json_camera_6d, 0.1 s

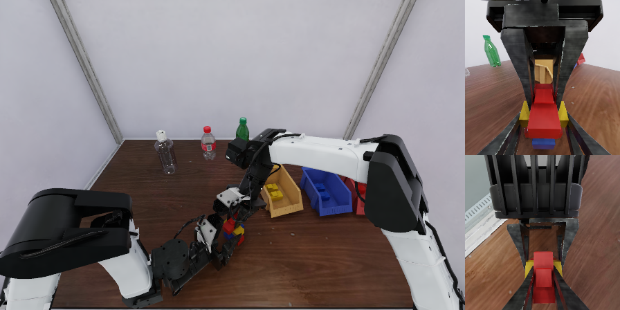R 4 183 536, -41 89 18, -69 -43 58, 25. L -5 210 547, 72 -36 59, 69 44 -58, 58. Camera 575, 0 -77 -63
{"right": {"position": [0.004, 0.183, 0.536], "rotation": [-0.601, -0.113, -0.791, -0.686, -0.434, 0.584], "gripper": 0.025}, "left": {"position": [-0.005, 0.210, 0.547], "rotation": [0.051, -0.823, -0.566, 0.688, 0.440, -0.577], "gripper": 0.058}}

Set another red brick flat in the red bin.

{"right": {"position": [0.001, 0.170, 0.525], "rotation": [-0.578, -0.125, -0.806, -0.687, -0.458, 0.564], "gripper": 0.000}, "left": {"position": [-0.008, 0.222, 0.555], "rotation": [0.098, -0.830, -0.549, 0.689, 0.455, -0.564], "gripper": 0.017}}
